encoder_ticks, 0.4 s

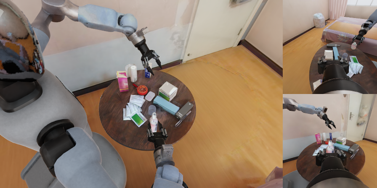R joints -69 -12 -12 117 74 33 -22, 358 -209 107, 54 78 -31, 79 -60 -13, 45. L joints 132 56 -91 -78 -76 17 46, 574 -15 185, 7 -70 -71, -99 -10 0, 70. Camera 54 -456 870, 40 44 -80, 74 -67 -1
1260,1916,1909,3378,2886,2418,1794,45,3546,2682,1013,1160,1184,2238,2569,70

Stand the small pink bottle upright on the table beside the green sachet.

1198,2209,2014,3145,2838,2578,1554,34,3546,2682,1013,1160,1184,2238,2569,70
